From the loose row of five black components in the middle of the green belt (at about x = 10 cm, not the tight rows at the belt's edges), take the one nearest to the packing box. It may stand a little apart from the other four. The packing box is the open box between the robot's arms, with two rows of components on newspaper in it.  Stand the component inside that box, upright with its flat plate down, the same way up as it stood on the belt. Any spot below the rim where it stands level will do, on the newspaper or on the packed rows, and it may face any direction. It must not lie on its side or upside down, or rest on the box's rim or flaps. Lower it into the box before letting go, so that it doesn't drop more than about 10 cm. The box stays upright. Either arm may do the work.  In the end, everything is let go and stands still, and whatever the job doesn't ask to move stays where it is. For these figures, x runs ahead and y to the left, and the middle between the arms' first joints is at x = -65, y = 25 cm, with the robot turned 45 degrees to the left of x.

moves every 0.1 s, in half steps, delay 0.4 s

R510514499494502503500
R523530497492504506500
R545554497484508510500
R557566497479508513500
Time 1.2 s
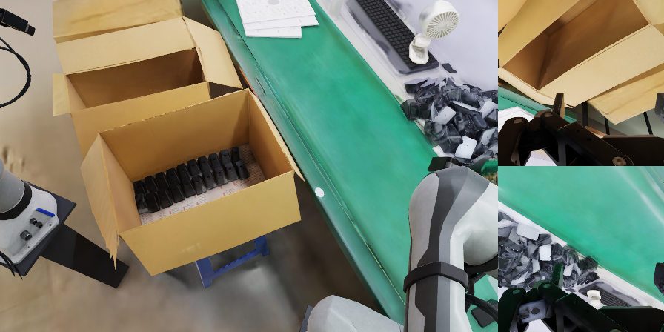C562 R600644322518588544409499541088e525598192 L355642428518587545408499539087e308599284

R569582496473510516500
R575590496472512517500
R578598493470514518500
R574598494470514518500
R569596493472512517500
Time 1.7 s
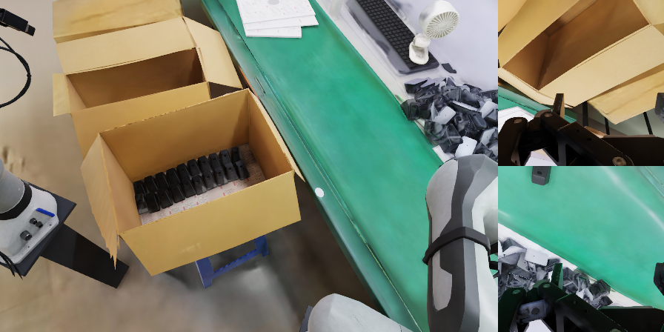C562 R608657320513594531412497547088e531588203 L355642428518587545408499539087e308599284

R565598492472512517500
R561604490470512518500
R558606490470514518500
R542600492473512518500
R533590490476510516500
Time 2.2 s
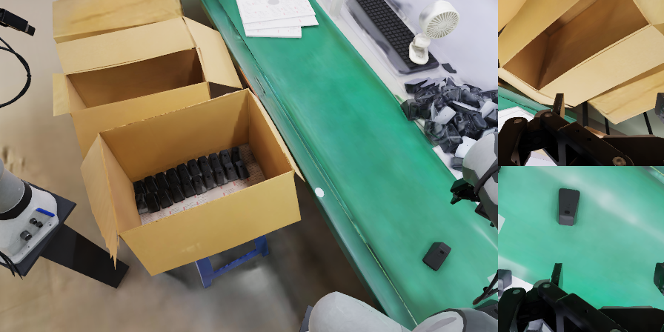C562 R627683318498600503419496559088e551573236 L355642428518587545408499539087e308599284

R517570492487506510500
R510562493
R499542493
R496528493
R497512500
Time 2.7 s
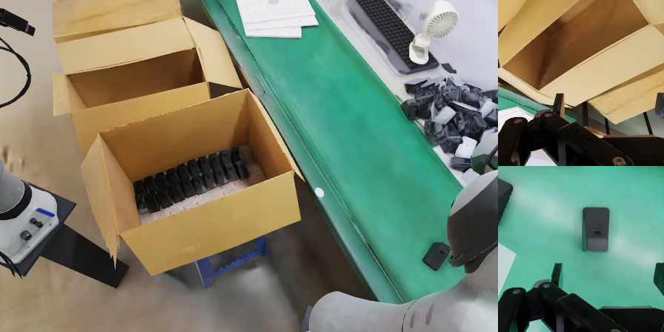C562 R638710314482596480426500567088e572576266 L355642428518587545408499539087e308599284

R499504501
hold
hold
R487526493
R477548486
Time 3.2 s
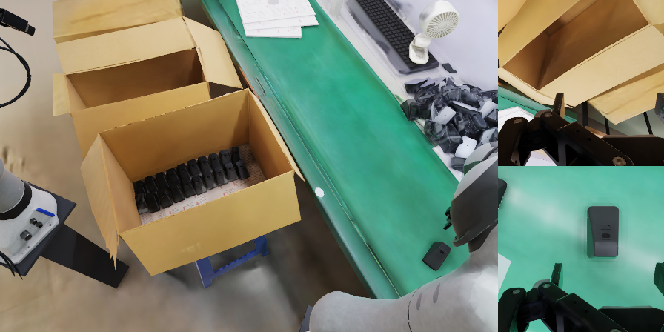C562 R638718312481596480426500568088e576579271 L355642428518587545408499539087e308599284

R475558483
R489530494
R494518497
R496522496
R493530493
R496526496
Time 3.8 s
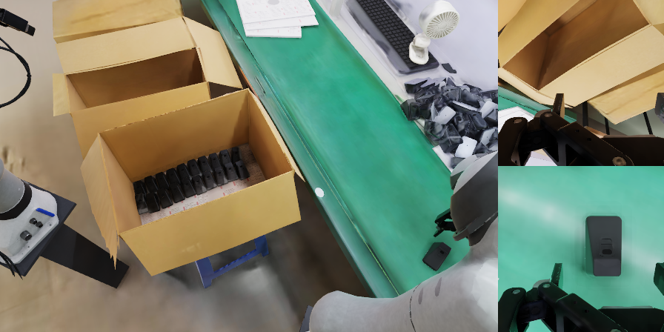C562 R634727310481596480426500568088e577580274 L355642428518587545408499539087e308599284

R496516499
R499514499
R497516497
R497518497
R496516499
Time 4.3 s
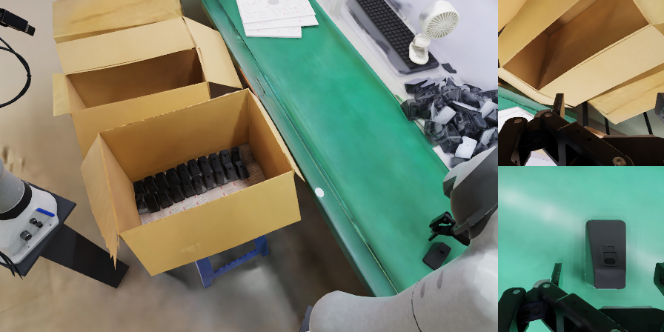C562 R633732308481596480426500568088e579581276 L355642428518587545408499539087e308599284

R497510500500500500460
R500504500500500500460
R500502500500500500460
R500502500500500500460
R500502500500500500460
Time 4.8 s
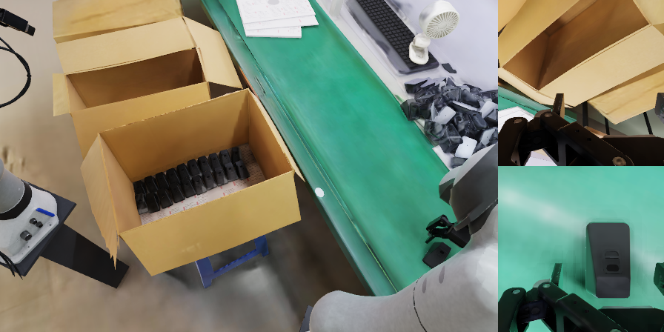C562 R632735308481596480426500568086e580583278 L355642428518587545408499539087e308599284

R500502500500500500460
R500502500500500500460
R500502500500500500462
R500502500500500500462
R500482500500500500462
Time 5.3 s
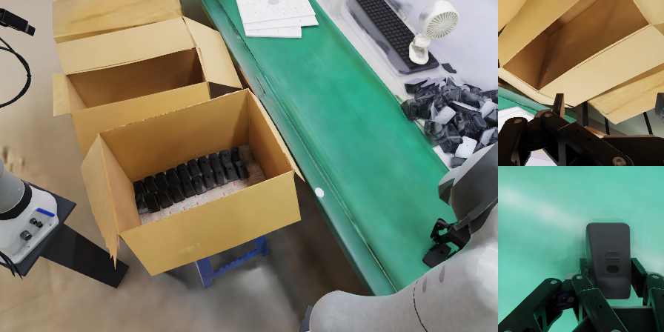C562 R632736308481596480426500568041e580583278 L355642428518587545408499539087e308599284

R500464500
R496426501500498500490
R490404501500496500490
R466390511500488500490
R446390520499480501490
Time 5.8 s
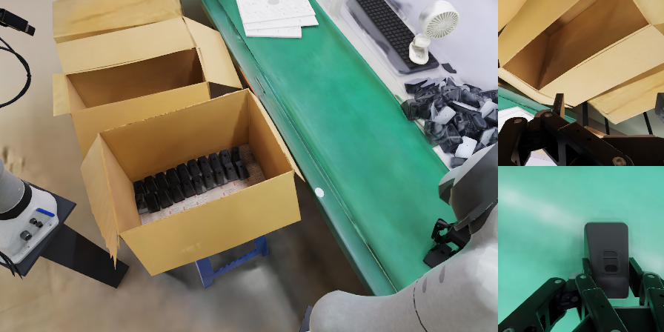C562 R632735308481596480426500568038e580583278 L355642428518587545408499539087e308599284

R419406533497478500490
R409422537499480499490
R397446544499480499490
R394456547500480500490
R391470549500480500490
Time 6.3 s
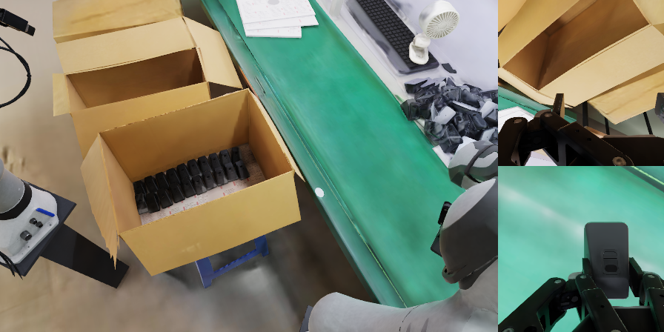C562 R624710312483596478419499559038e567574261 L355642428518587545408499539087e308599284

R390478551500480500490
R387486551500480500490
R385488552499480501490
R388488552499480501490
R391488552500480500490
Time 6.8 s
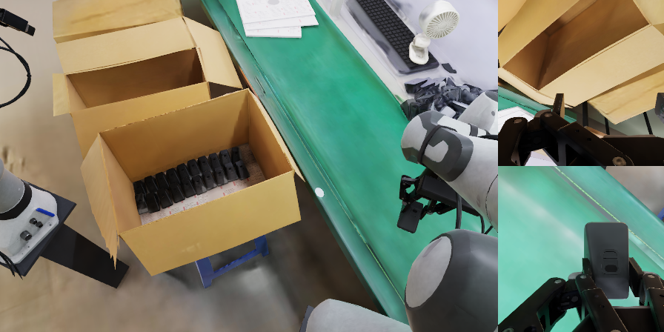C562 R600698324488596476410500543038e557571251 L355642428518587545408499539087e308599284

R391490555500480500490
R390490554499480499490
R390488557497480500490
R388488555499480501490
R391488555499480501490
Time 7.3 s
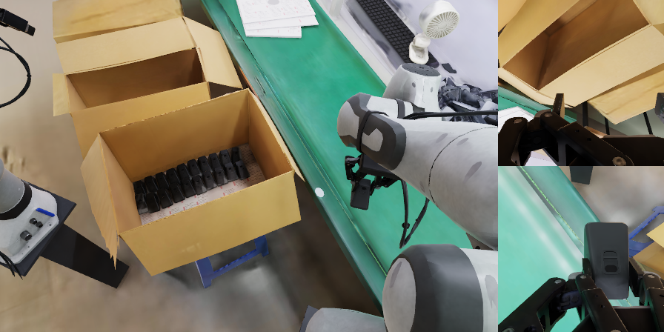C562 R567695340494596474402500522038e552572255 L355642428518587545408499539087e308599284

R393488554499480499490
R391488555499480499490
R393488557499480499490
R394490555499480499490
R393492557499480499490
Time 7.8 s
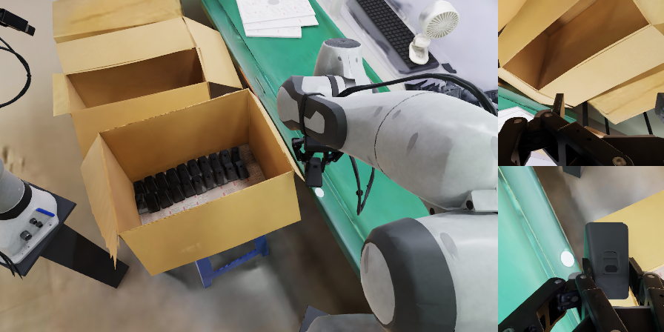C562 R537693354499596473400499502038e549574266 L355642428518587545408499539087e308599284

R394508555500480497490
R397520555500480497490
R408550552500478497490
R418568548499478499490
R442594535499484499490
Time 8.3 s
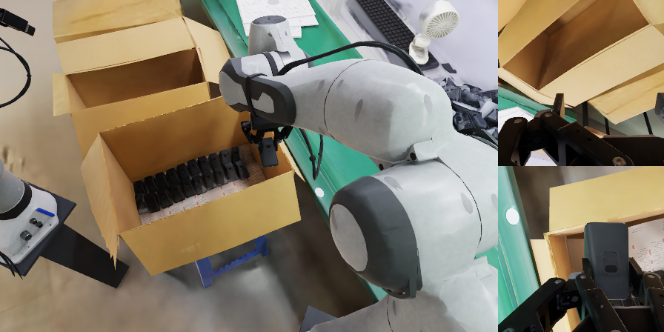C562 R507692369503596474402499482038e544581283 L355642428518587545408499539087e308599284

R456604530500488497490
R480614517501492496490
R489616511
R500620506
R503620508
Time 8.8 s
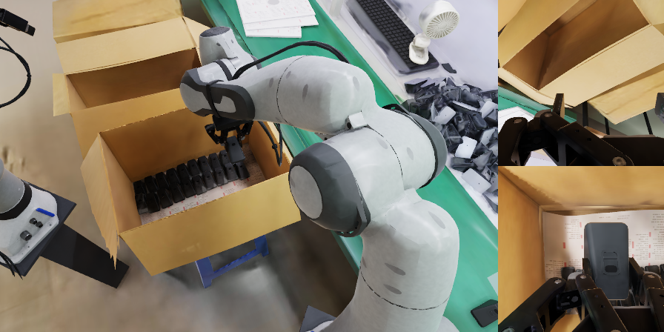C562 R485711380508596474406499465038e536596303 L355642428518587545408499539087e308599284

R501620507
R500618506
R501618507
R503620508
R503614508
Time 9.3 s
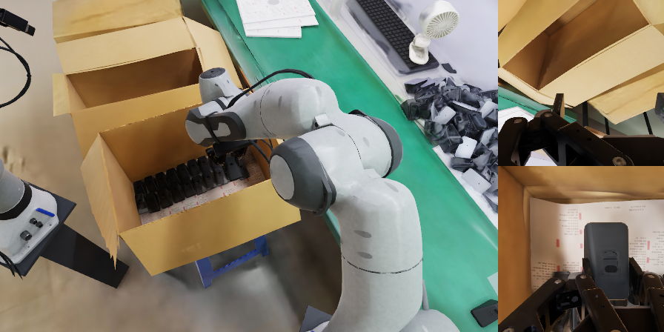C562 R483741381510596474407499462038e531611314 L355642428518587545408499539087e308599284

R501606507
R500584508
R500572508
R501554507
R501544507
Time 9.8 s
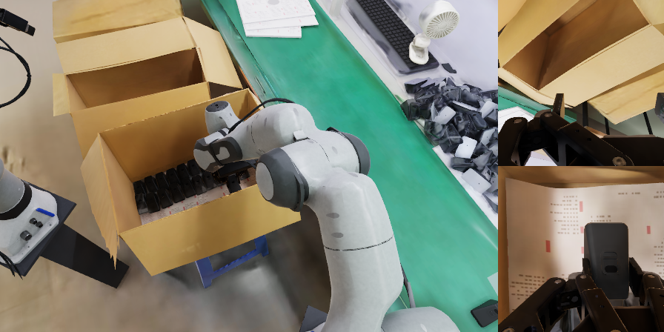C562 R483776381510596474407499463038e527634322 L355642428518587545408499539087e308599284

R501526507
R501514507
R503502506
R501496504
R503496503
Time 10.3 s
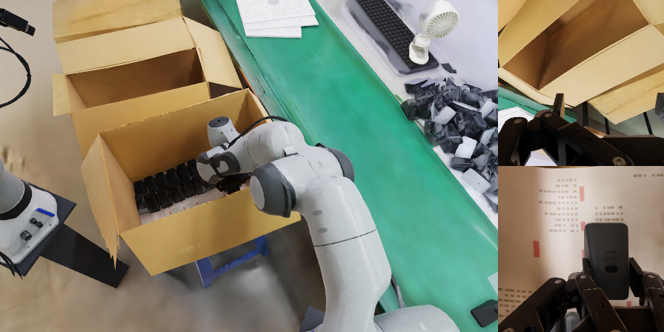C562 R483794381510596474407499463038e524649324 L355642428518587545408499539087e308599284

R503496503
R503496503
R503496503
R501496501
hold
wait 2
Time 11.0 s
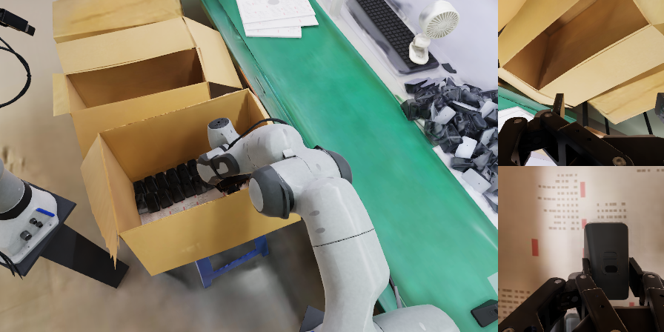C562 R483795382510596475407500463038e524652324 L355642428518587545408499539087e308599284

R500506500
R500512500
R500514500
R500516503
R499514504
R497514503
R499514501
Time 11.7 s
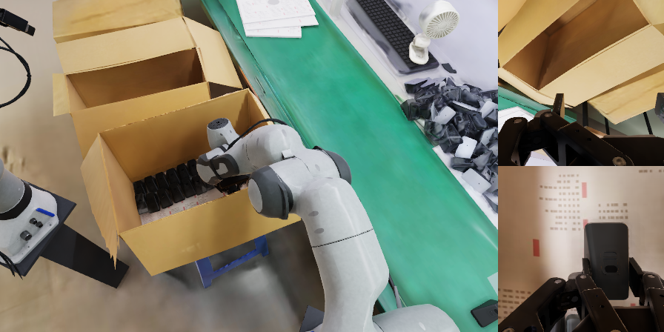C562 R483796381511596474407500462038e523652323 L355642428518587545408499539087e308599284

R499514501
R500514503
R499516504
R500500500
R500500500
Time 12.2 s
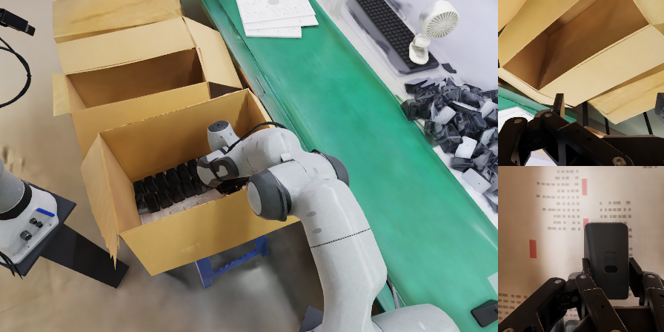C562 R483799381511596475407501462038e523655323 L355642428518587545408499539087e308599284

hold
hold
hold
R500502500499500499540
R500502500499500499540
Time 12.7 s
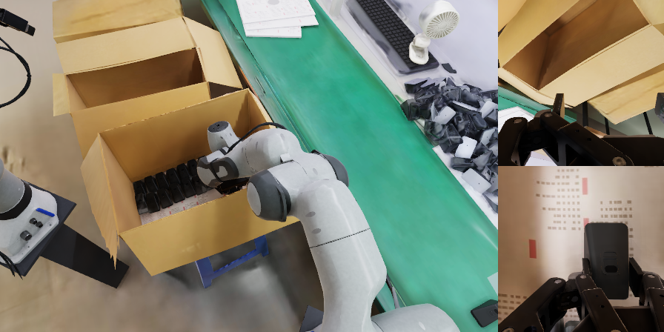C562 R483799381511596475407501462038e523655323 L355642428518587545408499539087e308599284

R500500500500500500540
R499498501500500500540
R500472500500500500532
R500448500500500500522
R499408499500500500512
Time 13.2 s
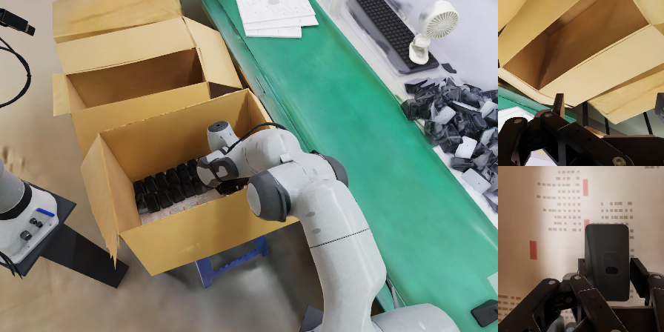C562 R483799381512596474407501462046e523656323 L355642428518587545408499539087e308599284

R500388494
R500380494
R503382494
R501388493
R500386494
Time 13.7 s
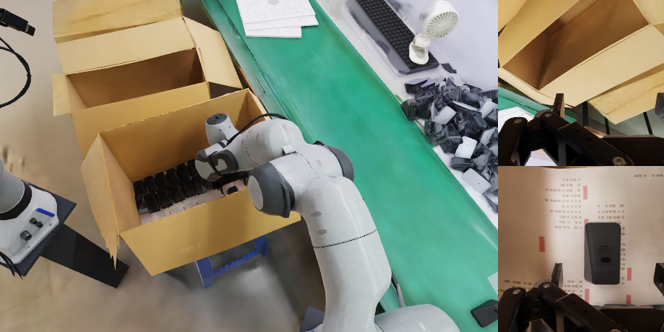C562 R483786382512596475408501462088e524644323 L355642428518587545408499539087e308599284

R499384496
R500384494
R500386494
R500386494
R500386497
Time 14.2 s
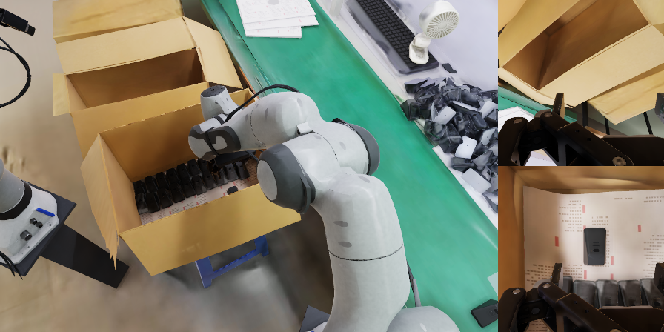C562 R483755382512596475407501462088e527621317 L355642428518587545408499539087e308599284

R501386496
R501402496
R499416496
R497444497
R499460499
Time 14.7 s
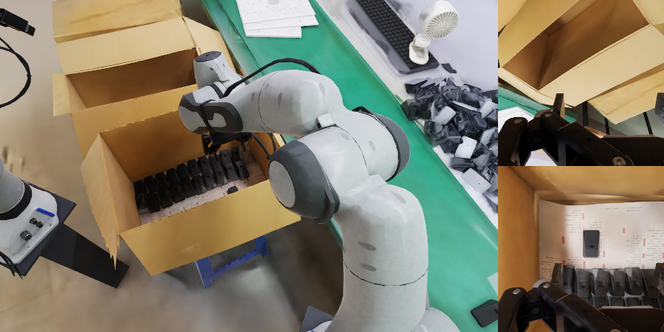C562 R483725382512596475407501462088e531604309 L355642428518587545408499539087e308599284

R499482499
R499496499
hold
hold
hold
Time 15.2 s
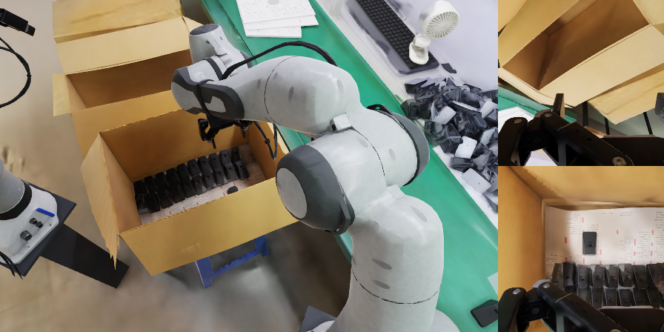C562 R483707382512596475407501462088e532597304 L355642428518587545408499539087e308599284

hold
hold
hold
hold
hold
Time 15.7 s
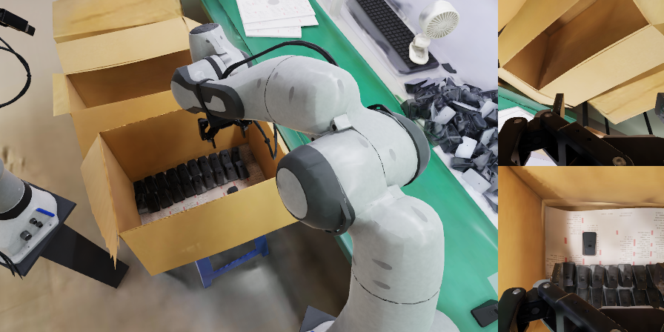C562 R483707382511596475407501462088e533597303 L355642428518587545408499539087e308599284

hold
hold
hold
hold
hold
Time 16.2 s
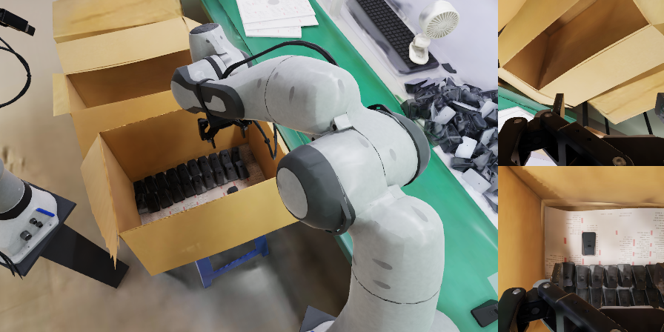C562 R483707382511596475407501462088e533597303 L355642428518587545408499539087e308599284

hold
hold
hold
hold
hold
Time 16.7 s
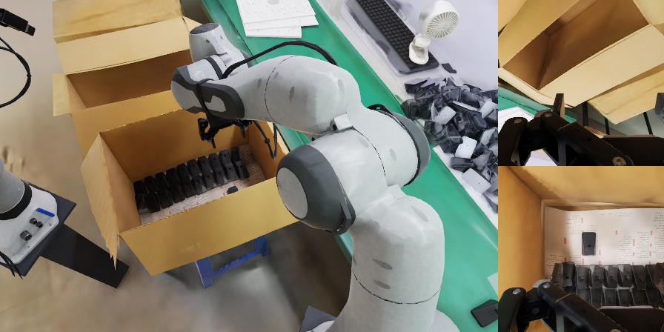C562 R483707382511596475407501462088e533597303 L355642428518587545408499539087e308599284

done
